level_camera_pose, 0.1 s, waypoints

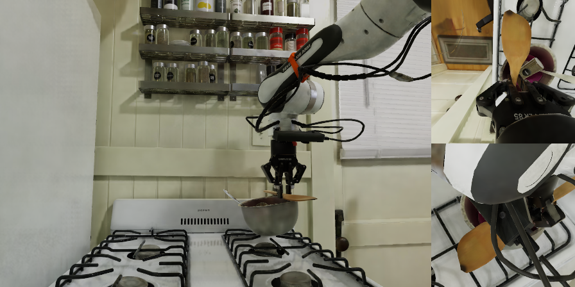R 201 72 831, 0 100 0, -99 0 -16, 21. Camera 209, 0 -9 100, 100 0 0
R550518458500600500401500484021

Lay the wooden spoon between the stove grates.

R549510455500600500401500484000
